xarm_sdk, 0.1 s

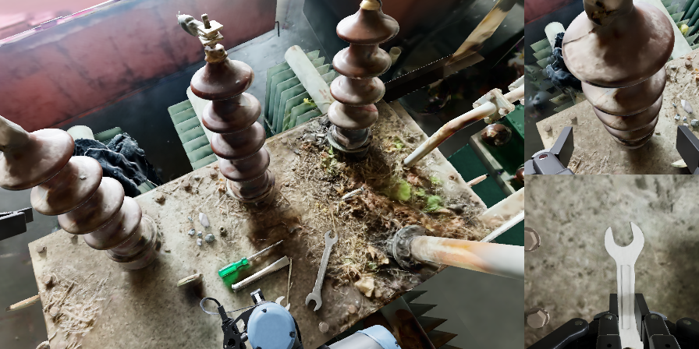R 196 -67 48, 0 0 -100, 91 42 0, 17. L 374 345 433, 49 2 -87, 1 -100 -2, 87. Camera 250 -44 857, 39 -3 -92, -4 -100 2
right.set_servo_cartesian([196.5, -67.3, 48.1, 180.0, 0.0, 114.9])
right.set_gripper_position(161)
left.set_servo_cartesian([373.6, 344.7, 432.6, -178.8, -29.1, -0.1])
left.set_gripper_position(847)

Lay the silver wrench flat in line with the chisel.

right.set_servo_cartesian([168.0, -116.2, 37.3, 180.1, 0.2, 112.2])
right.set_gripper_position(0)
left.set_gripper_position(848)
